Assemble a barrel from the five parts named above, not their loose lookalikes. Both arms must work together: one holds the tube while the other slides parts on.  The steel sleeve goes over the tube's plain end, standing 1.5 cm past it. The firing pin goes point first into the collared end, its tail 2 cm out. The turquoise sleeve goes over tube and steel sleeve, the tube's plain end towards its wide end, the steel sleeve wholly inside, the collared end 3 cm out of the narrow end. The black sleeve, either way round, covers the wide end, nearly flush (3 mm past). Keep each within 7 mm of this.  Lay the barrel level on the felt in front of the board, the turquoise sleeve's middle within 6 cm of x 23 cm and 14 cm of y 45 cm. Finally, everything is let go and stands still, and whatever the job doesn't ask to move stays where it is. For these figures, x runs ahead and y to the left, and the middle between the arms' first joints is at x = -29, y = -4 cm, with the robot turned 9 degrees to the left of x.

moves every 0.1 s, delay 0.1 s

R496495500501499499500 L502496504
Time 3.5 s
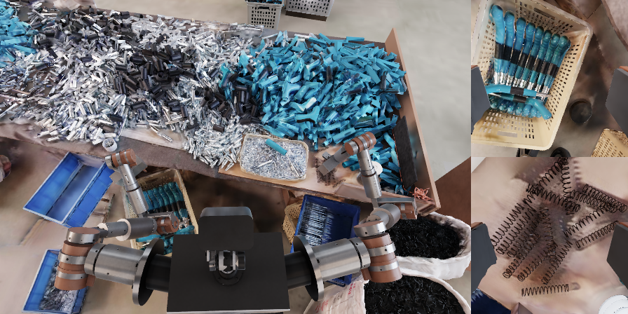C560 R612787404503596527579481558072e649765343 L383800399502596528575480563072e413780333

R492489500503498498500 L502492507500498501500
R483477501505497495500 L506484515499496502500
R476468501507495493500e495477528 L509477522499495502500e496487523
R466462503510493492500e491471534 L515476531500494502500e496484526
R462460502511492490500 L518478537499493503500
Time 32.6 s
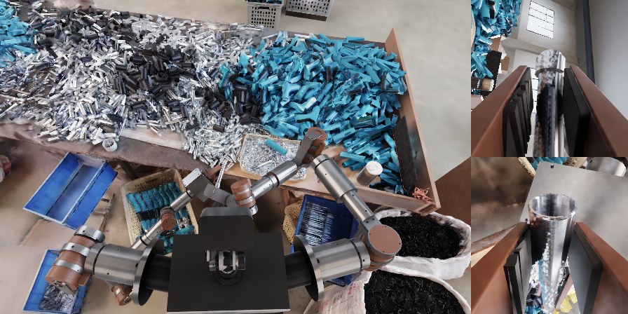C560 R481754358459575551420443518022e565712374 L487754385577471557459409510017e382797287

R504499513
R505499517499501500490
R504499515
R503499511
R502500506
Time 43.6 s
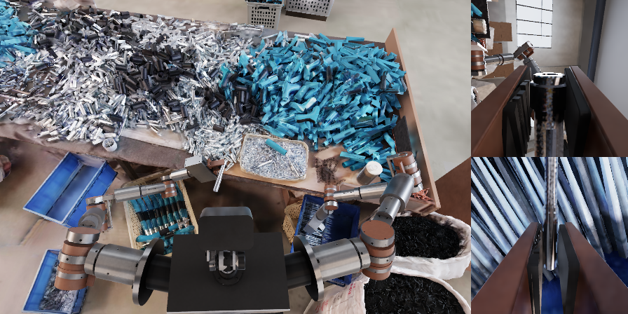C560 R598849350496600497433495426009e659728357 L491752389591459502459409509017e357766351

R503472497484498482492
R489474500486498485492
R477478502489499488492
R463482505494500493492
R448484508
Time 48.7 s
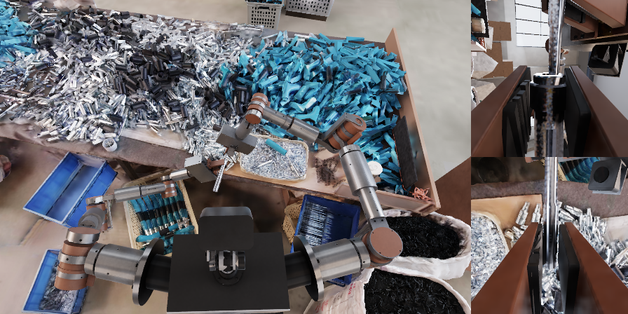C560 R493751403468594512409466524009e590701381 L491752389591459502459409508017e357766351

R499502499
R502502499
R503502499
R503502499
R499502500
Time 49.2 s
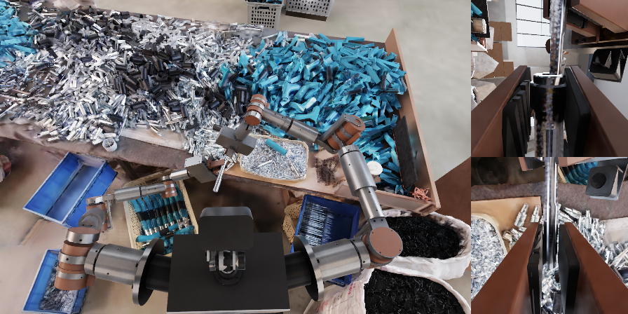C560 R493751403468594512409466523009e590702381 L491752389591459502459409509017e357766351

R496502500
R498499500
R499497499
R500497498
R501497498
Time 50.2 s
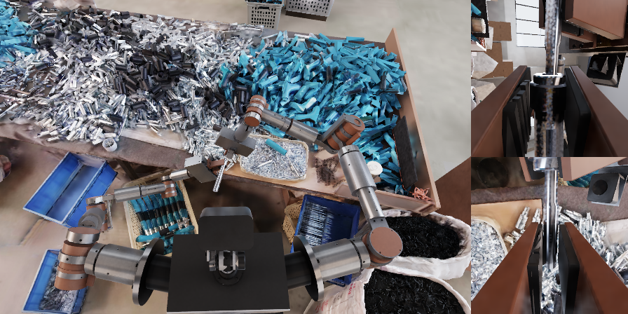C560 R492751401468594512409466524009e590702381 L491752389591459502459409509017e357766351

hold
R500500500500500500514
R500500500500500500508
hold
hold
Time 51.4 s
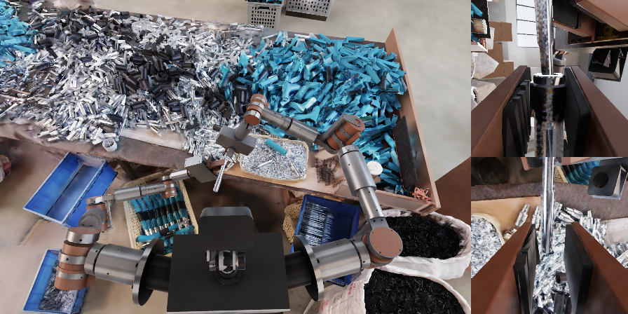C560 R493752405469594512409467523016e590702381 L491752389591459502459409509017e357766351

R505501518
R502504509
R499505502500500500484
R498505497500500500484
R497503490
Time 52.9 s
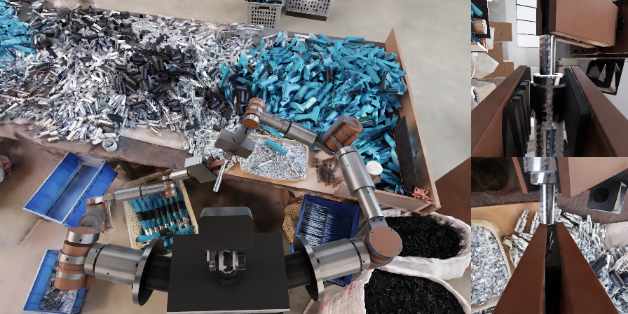C560 R491753400468594512409466523000e589705381 L491752389591459502459409509017e357766351

R502499505
R507499509499505500540
R512500513499510500540 Le504513488
R519503516498517499540 Le505516485
R524506517497522498533
R527508518497526498520
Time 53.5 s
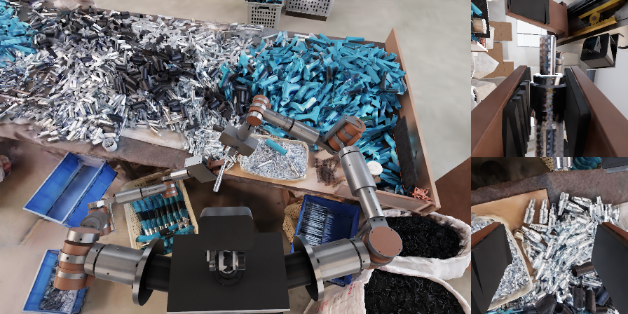C560 R499755407472595516417468546067e592705382 L491753389591459502459409509017e359770347

R528510518497528498500
R528510517496528498500 L501500503e506509492
R529510518496528498500e505508500 L501500506e508511491
R529510518497528498500e504510500 L502500513499499500490
R528511517496529498500 L503501519
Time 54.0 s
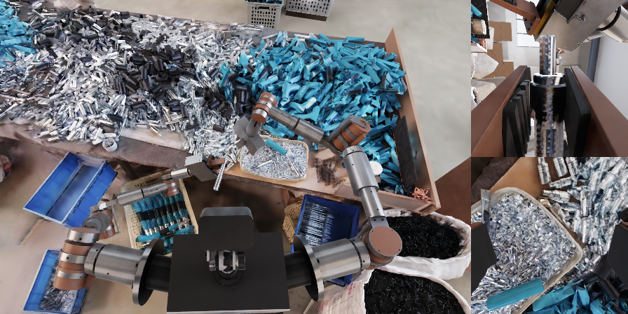C560 R513759416485597521448475581072e596706382 L491752391591459502459409509017e361772346

R527510517496528498500 L504501523499498500490
R528510517496528498500 L505500526e516500506
R528510517496529498500 L505500527499498500490
R527510517497528498500 L505500527
R528510517496528498500 L505500525499499500490
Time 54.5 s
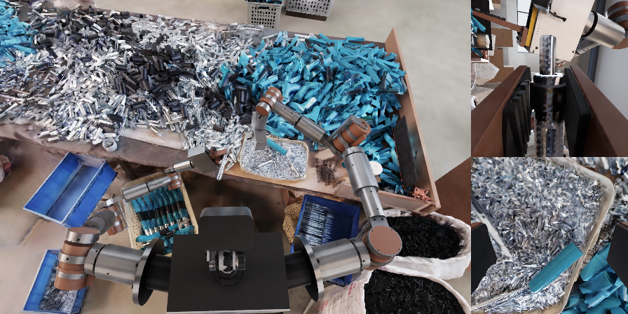C560 R529765427502599517503483598072e596708382 L493753405591459506459409509017e368771350

R529510516496529498500 L505500522
R528510516496529498500 L503499515500499500490
R528510516496528498500e494506500 L502499509e508502499
R524508515497525499500e493505499 L501500504e505505496
R520508512497522499500 L500499502
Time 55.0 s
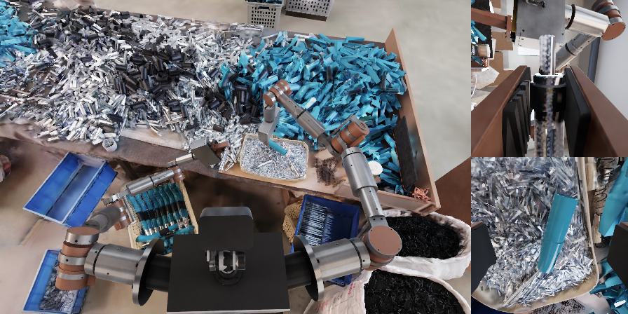C560 R545770436511599507553488584072e595709382 L495753413591460507459409509017e373769353

R514505508498515499500
R508503505499509499500
R504501502499504500500
hold
hold
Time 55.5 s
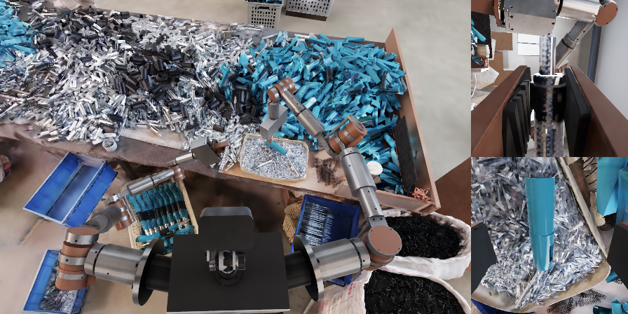C560 R549772438513599502565490575072e592709382 L495753413591460508459409509017e374770353

hold
R501503498499500498471
R503505496498500497471
R506510492495500494490
R510514489493501491500
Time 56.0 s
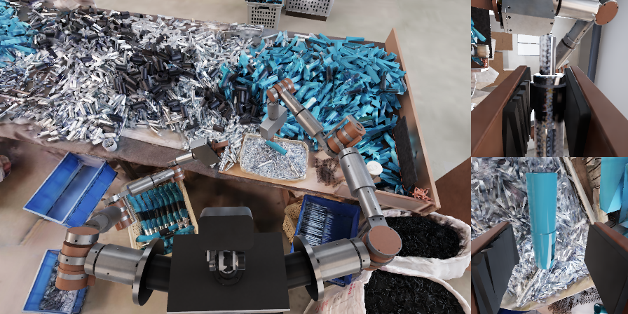C560 R550774437516599499566490575043e590709381 L495753413591460508459409509017e374770353

R509516488493501491500
R509517488493500492500
R506517492495500495500
R503516495498500497500
R502515496
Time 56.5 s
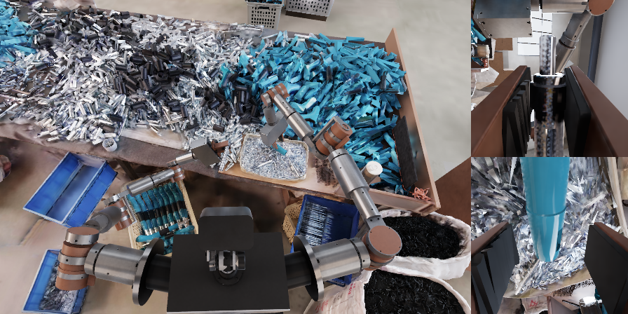C560 R555782431530595488565489575043e581710380 L495753413591460508459409509017e374770353

R502514498
R501510499
R501506499
R501503500
hold
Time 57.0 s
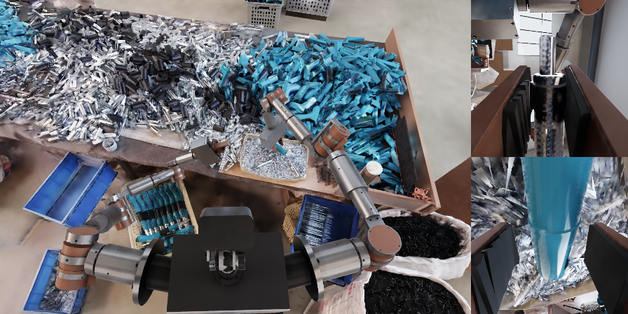C560 R555787431530595488564489576043e581712379 L495753413591460508459409509017e374770353

hold
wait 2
R500501500500501500493
R500502499500501501493
R501503499
R502504500
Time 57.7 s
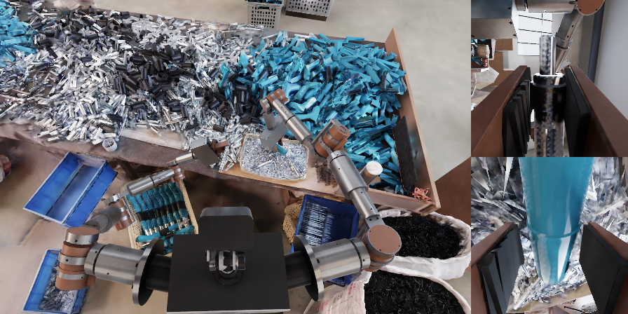C560 R556788431530595488565489575036e581713379 L495753413591460508459409509017e374770353

R503505499
R502505499
R502504499
R501502499
R501502500499500500464e496499499
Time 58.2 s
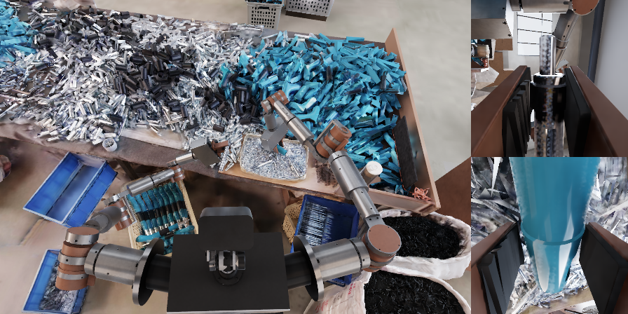C560 R557790430530595488565489575036e583714379 L495753413591460508459409509017e374770353

R500501500499500500464
R500500500500501500471
R500500500500500500471
R500500500500500500471
R500499500
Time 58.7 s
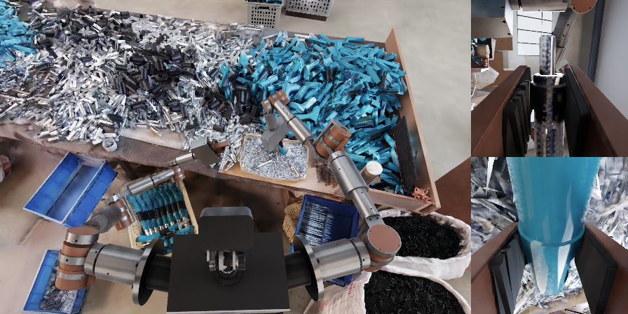C560 R557790430529595487565490575030e583714380 L495753413591460508459409509017e374770353

R500498500
R498490498
R497482497
R494474496501499500490
R492469494501498500490
R485471487503491501490
R480476481505485502490
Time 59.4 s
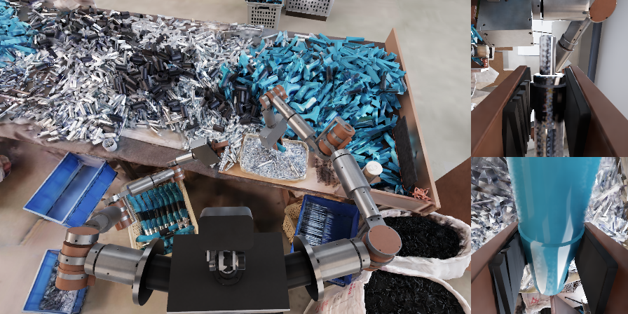C560 R553778427530595490562489578030e585711380 L495753413591460508459409509017e374770353

R476483473508479502490
R472487467509474503490
R471489465509472503490e512512500
R470489465510472502490e505510499
R468489464510472503490
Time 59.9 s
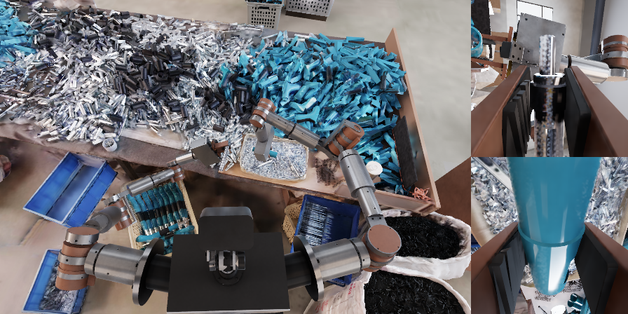C560 R538769411523596516525478594030e594713381 L495753413591460508459409509017e374770353

R468489464510471503490
R468489464510471503490
R468488464509472502490
R468488464509472502490
R467488464510472503490e487500499
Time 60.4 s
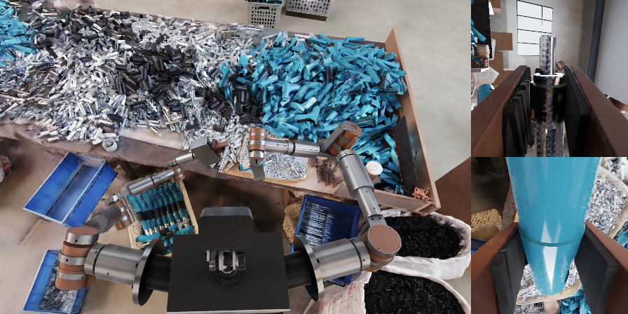C560 R520763390501591542472460587030e591713381 L495753413591460508459409509017e374770353

R468487463510472503490e486500498
R467488462509471503490
R466488464510472503490
R465488465510472503490
R459490471510472502490
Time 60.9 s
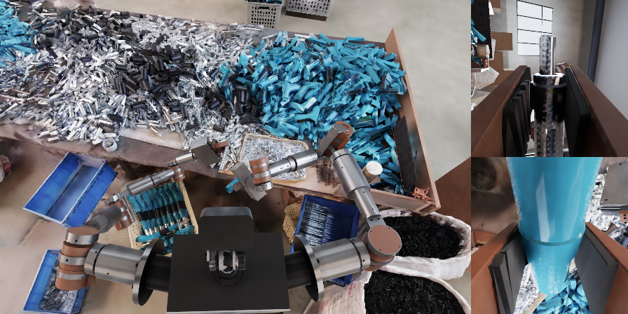C560 R502756370470581550436444553030e585711380 L495753413591460508459409509017e374770353

R455492476510473502490
R460494486507478502490
R465497496505482501490
R480499505503490499490
R493499510501496498490
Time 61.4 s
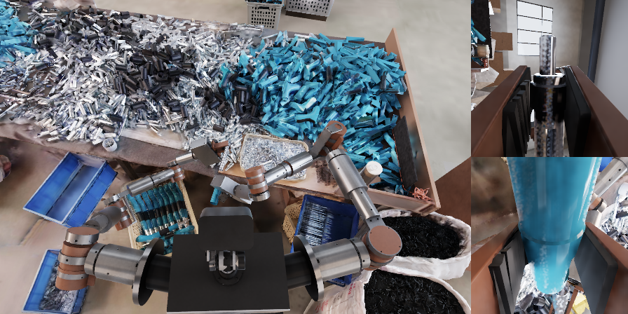C560 R483753364449574544424437519030e580709379 L495753413591460508459409509017e374770353

R498499508
R501500507
R501500504
hold
hold
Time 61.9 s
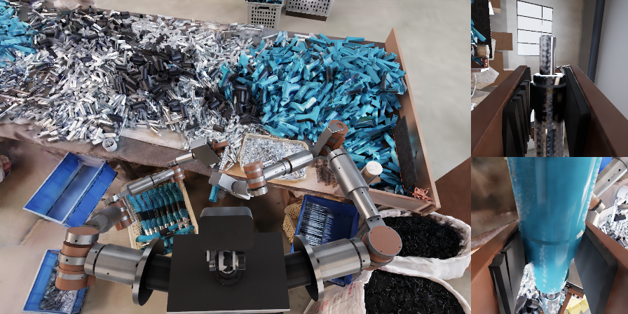C560 R483754367450575543423439517030e581709380 L495753413591460508459409509017e374770353

hold
R501500501500500499490
R501500503
R501500507501499499490
R501500510501499498490
R502500509501500498490
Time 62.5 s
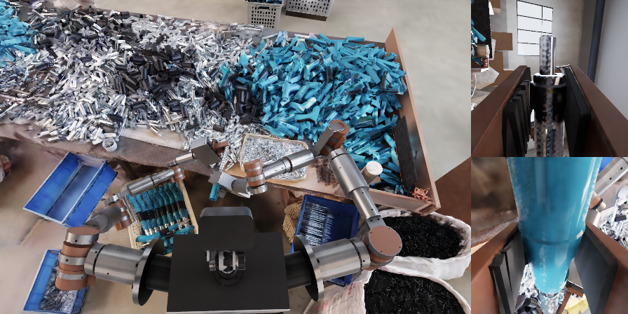C560 R483754369451576543422440516030e582708380 L495753413591460508459409509017e374770353

R502500508500500498490
R502501508
R502500508500500499490
R502500505
R501500504
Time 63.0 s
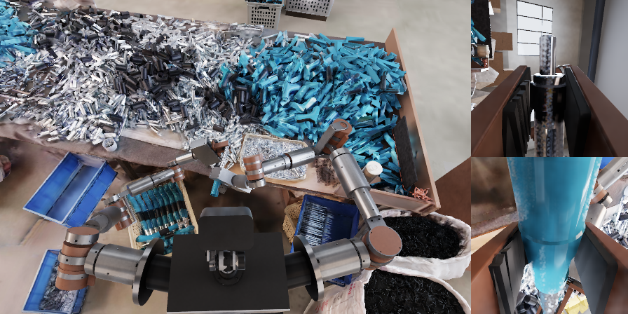C560 R484754373453577543420442516030e584708380 L495753413591460508459409509017e374770353

R500500502
hold
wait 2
R501500504500500499490
R502500507
R503499512499500498490
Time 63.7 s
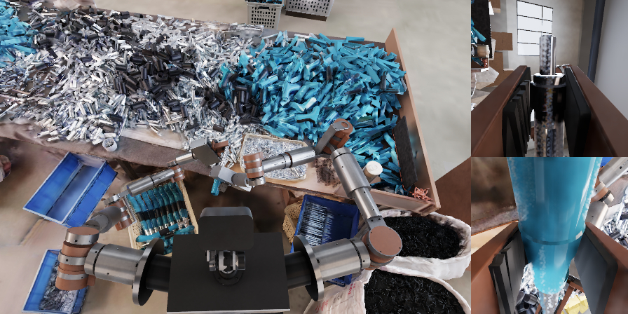C560 R484754375454577543419443516030e585707380 L495753413591460508459409509017e374770353

R504499517499500497490
R504499519499501497490
R505499518499501497490
R504499514
R502500510500500499490
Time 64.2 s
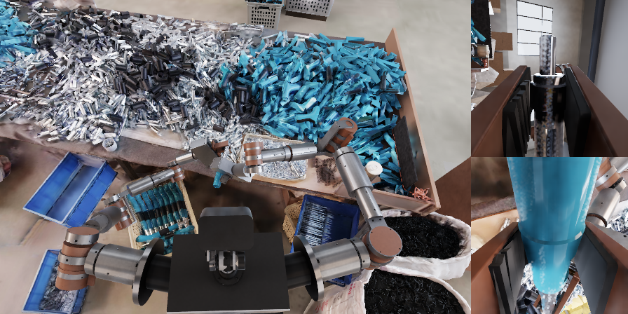C560 R486753384458580542417447517030e587706381 L495753413591460508459409509017e374770353

R501500505
hold
hold
hold
R501500503
R501500506499500499490
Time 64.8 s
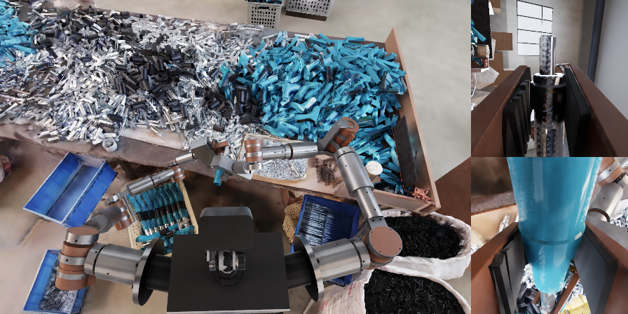C560 R486753385458580542416448517030e589706381 L495753413591460508459409509017e374770353

R503500511499500498490
R504500515500500498490
R504500517500501498490
R504500518499501497490
R504500517
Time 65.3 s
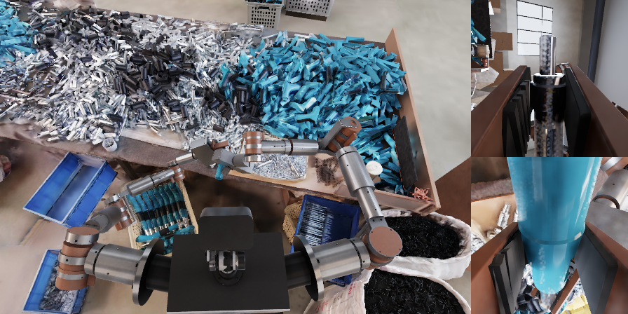C560 R488754393462583541414452518030e590705381 L495753413591460508459409509017e374770353

R504500516500500498490
R504500512
R502500509499500499490
R502500506
R501500504
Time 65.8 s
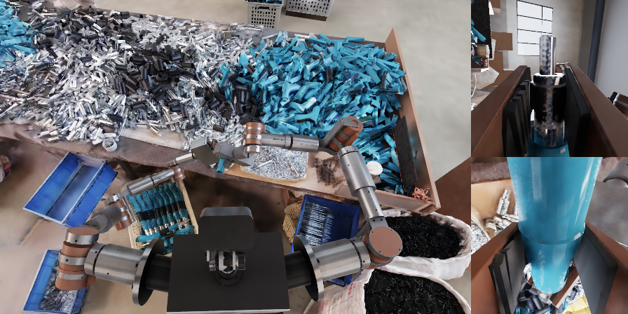C560 R490754399464584541413454518030e591705381 L495753413591460508459409509017e374770353

hold
hold
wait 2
R500500499500500499515
R500500500500500499515
R500500500500500500512
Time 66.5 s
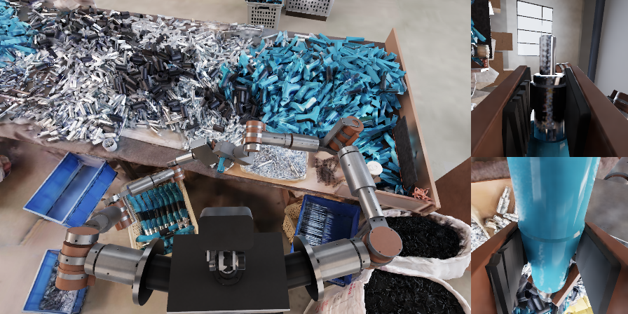C560 R490753400464584540413454518038e591705381 L495753413591460508459409509017e374770353

hold
hold
hold
R500499500
R501498499
R504493496
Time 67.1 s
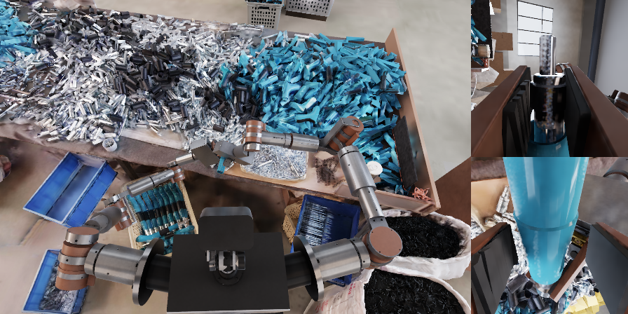C560 R489753400464584540413454518044e592704382 L495753413591460508459409509017e374770353

R506487494
R510484499498504503528
R515484503496507506528
R519493516493513510509
R521501526490517513500
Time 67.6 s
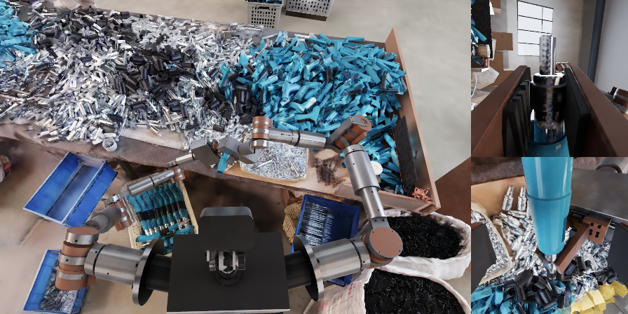C560 R495746401461583539420448530072e599704382 L495753413591460508459409509017e374770353

R524508533488519515500
R524511537488521517500
R523514538487522517500e531534494
R522515537487521517500e525535492
R513519539487521517500
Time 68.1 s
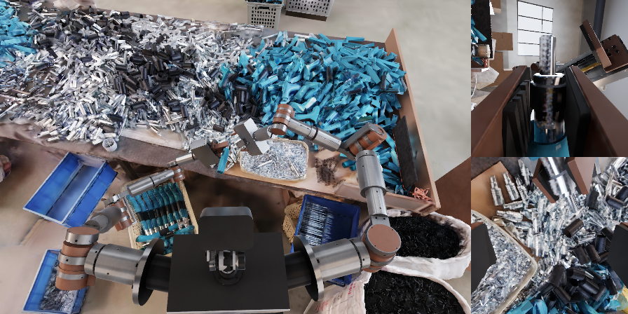C560 R505750417452579537452440564072e612716381 L495753413591460508459409509017e374770353

R505522541486521517500
R493526541486521517500
R486530541487521517500
R482531541487521517500
R481532542486521516500
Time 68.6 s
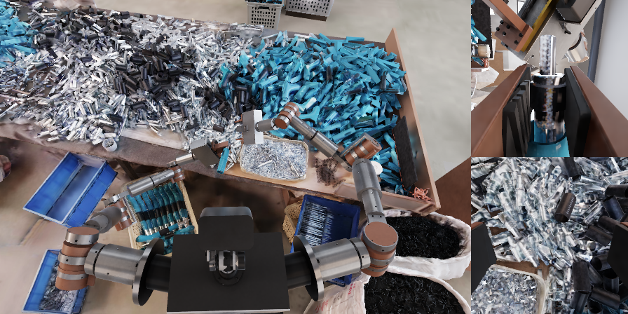C560 R504762441443571540502452587072e612731377 L495753413591460508459409509017e374770353

R482528536488518515500e467525493
R484525531490516513500e469521493
R488518521492511509500
R492511512495506506500
R496505506498503503500
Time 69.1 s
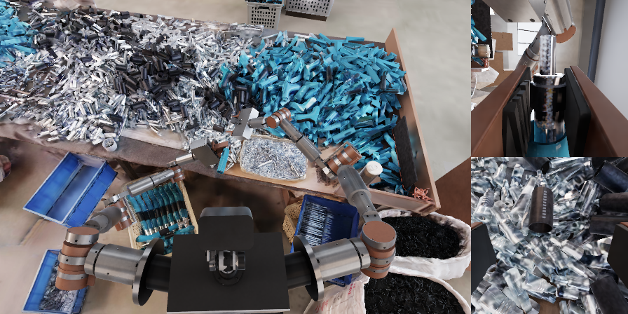C560 R496775458439565545537473589072e598740375 L495753413591460508459409509017e374770353

R499502501
hold
hold
hold
R496502502500500500475
R493504503501500499475
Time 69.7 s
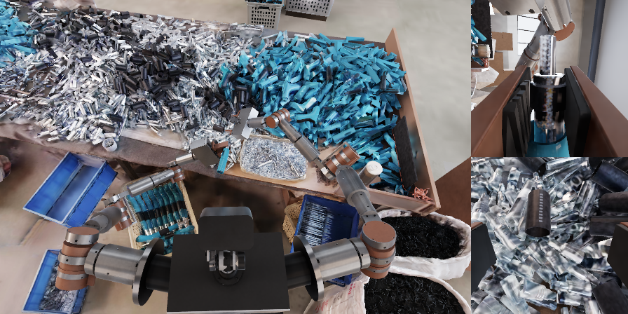C560 R495776458439565545538474589054e595740374 L495753413591460508459409509017e374770353

R485509506501500498493
R478512509501500497500
R476512508501499497500
R477513508501499497500
R482514506
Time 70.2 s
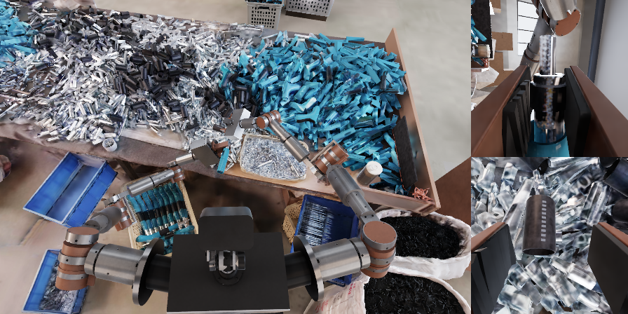C560 R487782462442567546536471588047e584738374 L495753413591460508459409509017e374770353

R486513504
R490514503
R492513501
R494510500
R496506501
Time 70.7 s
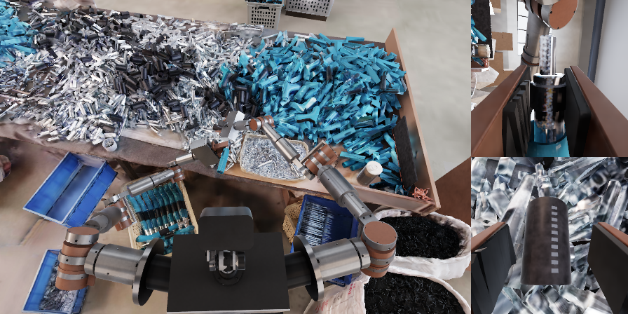C560 R481789464443568546536470588047e574736372 L495753413591460508459409509017e374770353

R498503500
hold
hold
hold
hold
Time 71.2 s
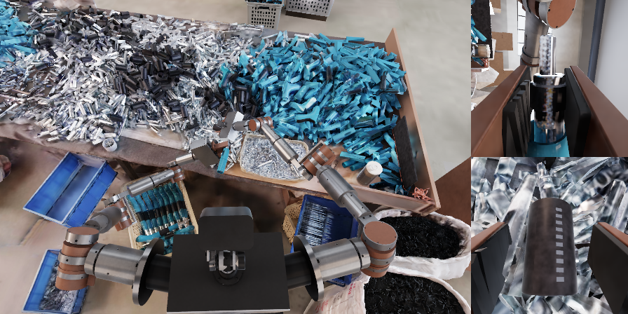C560 R480790464442567546536470588047e572736371 L495753413591460508459409509017e374770353

R500500501500500500492
R500501501500500501492
R500503501499499503500
R500504501498499504500
R500504501498500503500
R499503501499500502500
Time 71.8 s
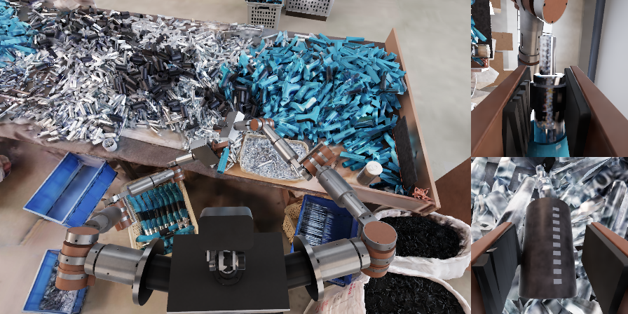C560 R480790465439566545536473589039e572736371 L495753413591460508459409509017e374770353

R499502500500500501461
R500501499500500500461
R501499499500499500467
R501497500500500500467
R503488499500500500468
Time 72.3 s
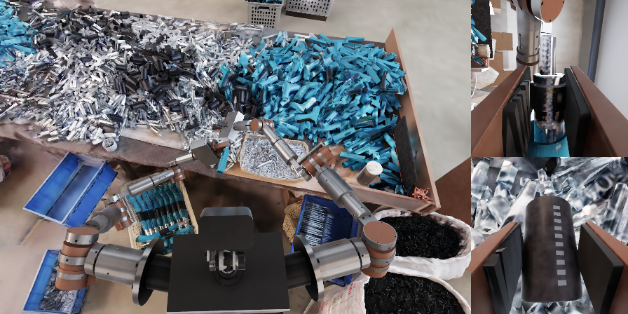C560 R479790465438565545537474589033e572736371 L495753413591460508459409509017e374770353

R505480498 Le502504496
R512472494500502501490 Le502504496
R516467489499503502490
R526472479499507504490
R533475471498511507490
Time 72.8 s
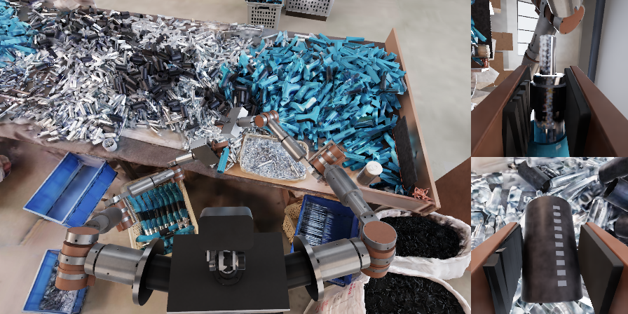C560 R484776461437563546542477588033e585739373 L495753413591460508459409509017e374771352

R540481464497512508490
R542482461496514508490
R542483460496515508490e545524483
R540482460496514509490e537524481
R534482457495515510490
